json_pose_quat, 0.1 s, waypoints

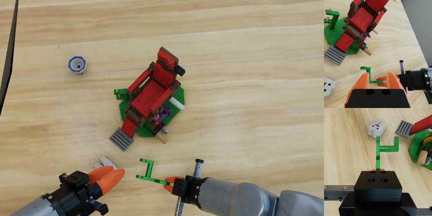R 168 -13 70, 24 57 -78, 95 -29 8, 7. L 192 91 201, 48 -66 -57, -32 -74 59, 26. Camera 138 1 756, 30 -2 -95, -8 -100 0
{"right": {"position": [0.168, -0.013, 0.070], "rotation": [0.165, -0.752, -0.570, -0.286], "gripper": 0.007}, "left": {"position": [0.192, 0.091, 0.201], "rotation": [0.352, 0.885, -0.064, 0.298], "gripper": 0.026}}

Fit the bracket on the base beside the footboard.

{"right": {"position": [0.165, -0.007, 0.079], "rotation": [0.188, -0.771, -0.515, -0.326], "gripper": 0.000}, "left": {"position": [0.192, 0.090, 0.201], "gripper": 0.025}}
